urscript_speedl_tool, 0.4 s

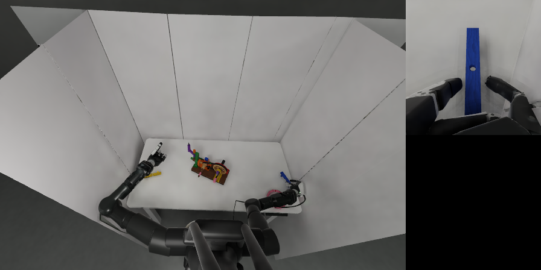R 643 1162 527, -24 71 66, 94 0 33, 29, tips -8 125 177, -6 175 177, -9 119 109, -35 125 113, -59 129 105. L -263 898 667, 42 -41 81, -21 82 53, 28, tips 8 124 180, 8 175 179, 12 121 112, 39 124 115, 64 129 106. Camera 1200, 1 77 64, 100 -1 0

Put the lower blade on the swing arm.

speedl(in_tool([-0.007, 0.003, 0.007, 0.01, 0.00, 0.00]), a=5) # right
rq_move(216) # right
set_thumb([0.002, 0.008, -0.002]) # right
set_index([0.002, -0.012, -0.003]) # right
set_middle([0.000, 0.000, 0.000]) # right
set_ring([0.000, 0.000, 0.000]) # right
set_little([0.000, 0.000, 0.000]) # right
speedl(in_tool([0.000, 0.000, 0.000, 0.00, 0.00, 0.00]), a=5) # left
rq_move(172) # left
set_thumb([0.000, 0.000, 0.000]) # left
set_index([0.000, 0.000, 0.000]) # left
set_middle([0.000, 0.000, 0.000]) # left
set_ring([0.000, 0.000, 0.000]) # left
set_little([0.000, 0.000, 0.000]) # left
